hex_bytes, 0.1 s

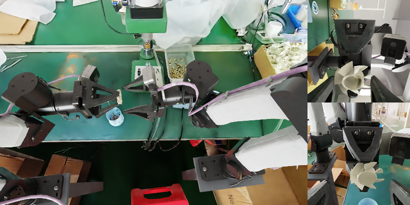R -62 390 192, -99 1 -12, -12 2 99, 66. L -95 388 194, 99 1 11, 1 -100 2, 38. Camera 580, 1 90 43, 100 -2 0

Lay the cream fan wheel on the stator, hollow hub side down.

80380380F8077FD8035258008008008008008009EA
